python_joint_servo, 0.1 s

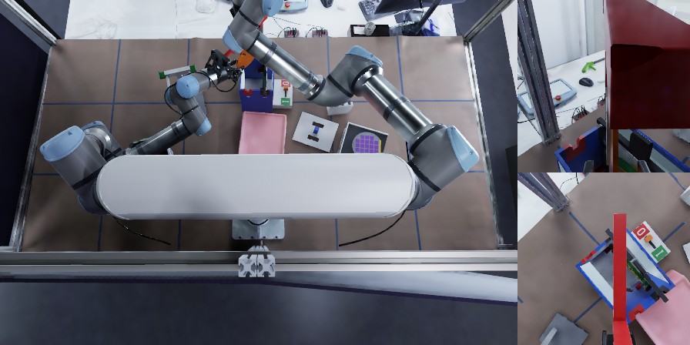R joints 58 3 61 -126 126 84, 648 33 535, -1 0 -100, -68 -73 1, 14. L joints -45 -124 -105 -134 -96 -31, 597 74 385, 61 -58 -54, -69 -73 1, 41. Camera -141 -15 1607, 21 1 -98, -1 -100 -1
right.servo_j([1.014, 0.047, 1.063, -2.207, 2.193, 1.462])
right.gripper.move(0.014)
left.servo_j([-0.782, -2.164, -1.839, -2.334, -1.675, -0.539])
left.gripper.move(0.041)

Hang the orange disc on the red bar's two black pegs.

right.gripper.move(0.000)
left.servo_j([-0.782, -2.160, -1.847, -2.330, -1.675, -0.539])
left.gripper.move(0.042)
